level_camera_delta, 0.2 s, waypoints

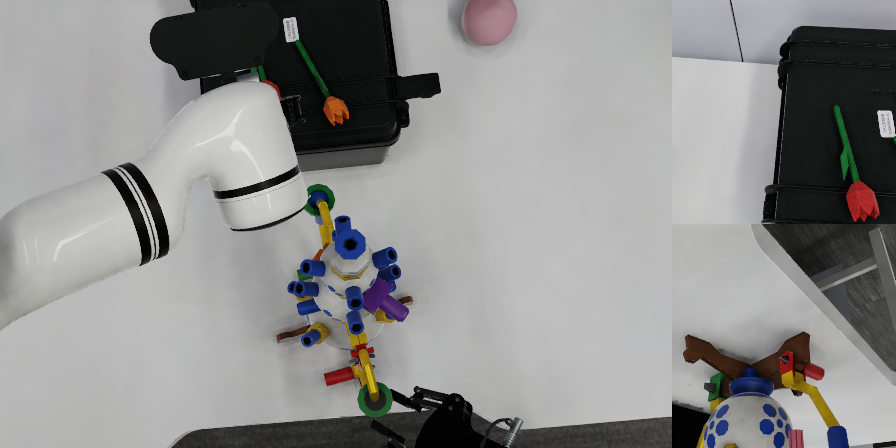R 58 844 39, -75 50 44, -49 3 -87, 29. L -80 783 333, -9 87 49, 98 -2 21, 35. Camera 977, 0 96 27, 100 0 0

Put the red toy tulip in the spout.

R500500500500500500501 L504510512499500501501
